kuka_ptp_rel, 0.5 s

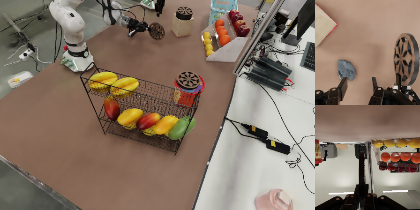R joints 70 36 20 -130 -99 80 -17, 265 -57 139, 100 7 0, -7 100 0, 10. L joints -34 7 -27 -123 6 129 -68, 285 53 217, 3 0 -100, 8 -100 0, 50. Camera 855 -1143 871, -23 54 -81, 88 47 6

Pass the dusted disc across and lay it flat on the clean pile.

R: PTP_REL {A1 0.60, A2 -0.11, A3 -0.65, A4 0.04, A5 0.18, A6 0.35, A7 0.07}
R: GRIP(0.1)
L: PTP_REL {A1 -2.45, A2 7.81, A3 -0.05, A4 12.24, A5 3.81, A6 -5.71, A7 -3.10}
L: GRIP(50.5)
